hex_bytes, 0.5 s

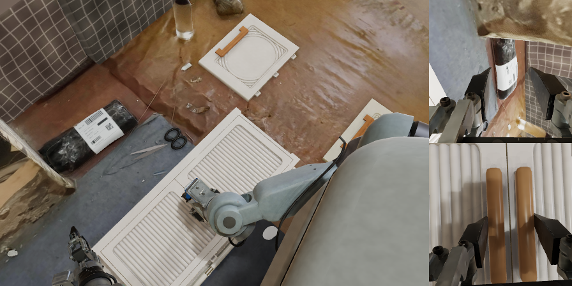R -42 1103 260, -24 92 31, 67 -7 73, 46. L -339 974 147, -47 55 69, -31 -84 45, 39. Camera 1204, 0 93 37, 100 0 0

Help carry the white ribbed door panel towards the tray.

7C76A486880A7FE801FB18018048058018027FF9AD
